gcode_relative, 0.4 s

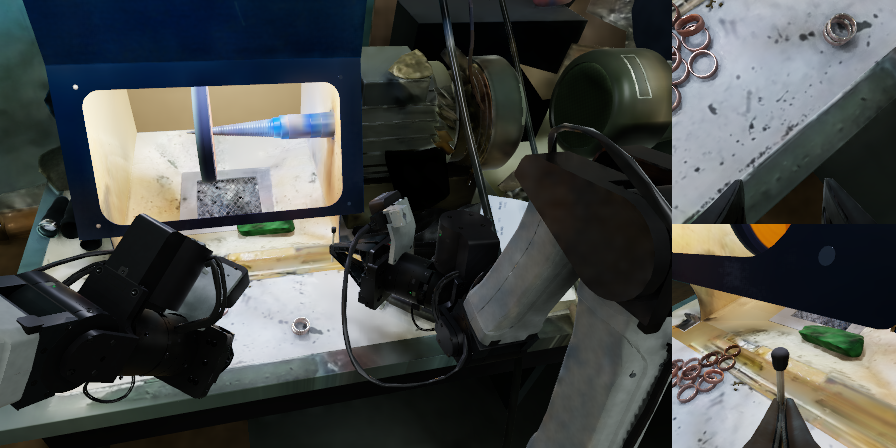R 363 -114 95, 68 70 -20, 68 -71 -17, 2. L 236 57 78, 43 -32 -84, -58 -82 2, 39. Camera -78 -2 564, 72 -17 -68, -16 -98 7

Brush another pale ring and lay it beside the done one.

T1 G91 G1 X0.0 Y0.0 Z0.0 A0.0 B0.0 C0.0 S0.0
T2 G91 G1 X16.2 Y-42.5 Z0.4 A0.3 B-0.4 C-1.9 S39.8
